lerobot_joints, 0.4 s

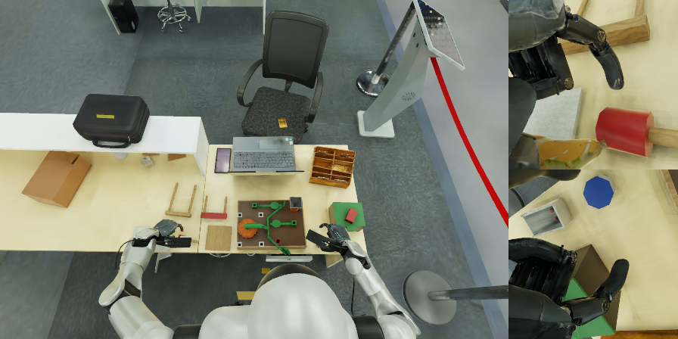R joints -8 -31 18 -112 24 24 39, 338 -248 122, 4 38 -92, 99 -12 -1, 74, tips 23 93 133, 19 173 136, 2 107 74, -20 110 78, -39 109 74. L joints -42 44 -51 -54 -30 -15 -24, 389 401 40, -24 -14 -96, -96 16 22, 47, tips 55 -105 119, 61 -159 129, 28 -105 68, 7 -114 72, -12 -119 68. Camera 79 48 1291, 46 -1 -89, -4 -100 -1
{"right_j1.pos": -7.7, "right_j2.pos": -30.8, "right_j3.pos": 18.2, "right_j4.pos": -112.2, "right_j5.pos": 24.2, "right_j6.pos": 23.8, "right_j7.pos": 39.3, "right_grip.pos": 80, "right_thumb_x.pos": 23.0, "right_thumb_y.pos": 92.7, "right_thumb_z.pos": 133.0, "right_index_x.pos": 18.9, "right_index_y.pos": 172.6, "right_index_z.pos": 136.3, "right_middle_x.pos": 2.0, "right_middle_y.pos": 107.0, "right_middle_z.pos": 74.1, "right_ring_x.pos": -19.5, "right_ring_y.pos": 109.9, "right_ring_z.pos": 77.7, "right_little_x.pos": -39.4, "right_little_y.pos": 108.5, "right_little_z.pos": 74.1, "left_j1.pos": -42.2, "left_j2.pos": 43.7, "left_j3.pos": -51.3, "left_j4.pos": -54.2, "left_j5.pos": -30.0, "left_j6.pos": -15.2, "left_j7.pos": -23.9, "left_grip.pos": 49, "left_thumb_x.pos": 55.4, "left_thumb_y.pos": -105.0, "left_thumb_z.pos": 119.0, "left_index_x.pos": 61.5, "left_index_y.pos": -158.8, "left_index_z.pos": 129.3, "left_middle_x.pos": 28.4, "left_middle_y.pos": -105.1, "left_middle_z.pos": 67.7, "left_ring_x.pos": 7.3, "left_ring_y.pos": -114.3, "left_ring_z.pos": 71.9, "left_little_x.pos": -12.5, "left_little_y.pos": -119.5, "left_little_z.pos": 68.1}

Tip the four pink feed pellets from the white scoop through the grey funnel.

{"right_j1.pos": -0.9, "right_j2.pos": -26.4, "right_j3.pos": 10.8, "right_j4.pos": -115.3, "right_j5.pos": 38.3, "right_j6.pos": 31.9, "right_j7.pos": 39.4, "right_grip.pos": 85, "right_thumb_x.pos": 23.1, "right_thumb_y.pos": 93.1, "right_thumb_z.pos": 132.8, "right_index_x.pos": 18.9, "right_index_y.pos": 172.3, "right_index_z.pos": 136.4, "right_middle_x.pos": 2.0, "right_middle_y.pos": 107.0, "right_middle_z.pos": 74.0, "right_ring_x.pos": -19.5, "right_ring_y.pos": 109.9, "right_ring_z.pos": 77.6, "right_little_x.pos": -39.4, "right_little_y.pos": 108.5, "right_little_z.pos": 74.1, "left_j1.pos": -42.2, "left_j2.pos": 43.7, "left_j3.pos": -51.3, "left_j4.pos": -54.2, "left_j5.pos": -30.0, "left_j6.pos": -15.2, "left_j7.pos": -23.9, "left_grip.pos": 54, "left_thumb_x.pos": 55.4, "left_thumb_y.pos": -105.4, "left_thumb_z.pos": 118.8, "left_index_x.pos": 61.3, "left_index_y.pos": -158.2, "left_index_z.pos": 129.3, "left_middle_x.pos": 28.4, "left_middle_y.pos": -105.1, "left_middle_z.pos": 67.7, "left_ring_x.pos": 7.3, "left_ring_y.pos": -114.3, "left_ring_z.pos": 71.9, "left_little_x.pos": -12.5, "left_little_y.pos": -119.5, "left_little_z.pos": 68.1}
